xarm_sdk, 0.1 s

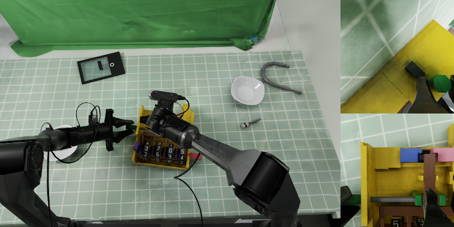R 328 14 110, 37 -3 -93, -13 -99 -2, 25. L 334 141 63, 37 -82 -45, 70 -8 71, 29. Camera -1 -1 860, 44 0 -90, 0 -100 0
right.set_servo_cartesian([328.2, 13.7, 110.3, -178.8, -21.9, -7.8])
right.set_gripper_position(214)
left.set_servo_cartesian([334.1, 140.8, 63.1, 122.3, 32.8, 43.0])
left.set_gripper_position(251)

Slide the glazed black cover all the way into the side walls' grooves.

right.set_servo_cartesian([328.4, 13.9, 110.6, -178.8, -21.9, -7.8])
left.set_servo_cartesian([330.2, 144.1, 65.3, 122.7, 33.0, 42.9])
left.set_gripper_position(260)
